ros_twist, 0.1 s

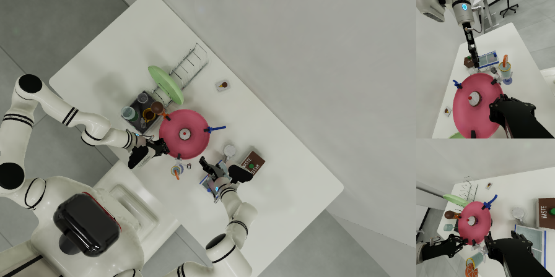R 378 -127 139, 18 54 -82, 25 -83 -49, 66. L 299 30 121, 27 -51 -82, -93 7 -36, 4. Camera 368 -105 1354, 6 4 -100, 68 -73 1

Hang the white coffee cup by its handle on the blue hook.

right_twist: {linear: {x: 0.083, y: -0.049, z: -0.073}, angular: {x: -0.42, y: -0.42, z: 0.36}}
right_gripper: {position: 0.067}
left_twist: {linear: {x: 0.000, y: 0.000, z: 0.000}, angular: {x: 0.00, y: 0.00, z: 0.00}}
left_gripper: {position: 0.000}
